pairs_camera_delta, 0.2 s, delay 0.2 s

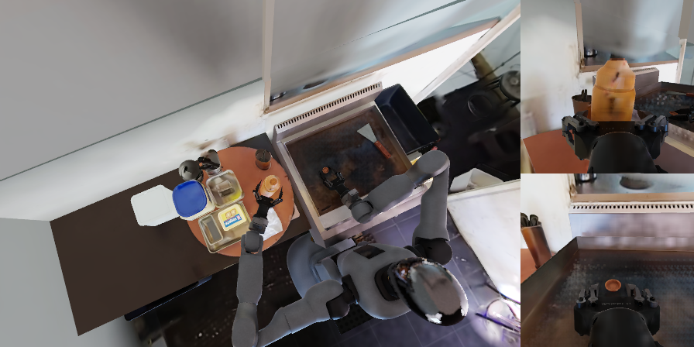R 343 -17 1374, -43 -68 59, 88 -46 11, 55. L 57 44 1248, 31 -87 38, 95 30 -7, 101. Camera 1345, 0 -23 -97

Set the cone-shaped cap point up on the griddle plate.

R: position x=+0 y=-1 z=+0 rotation rx=+0.0 ry=+0.0 rz=+0.1 grip=-55 | L: position x=+0 y=+0 z=+0 grip=-50
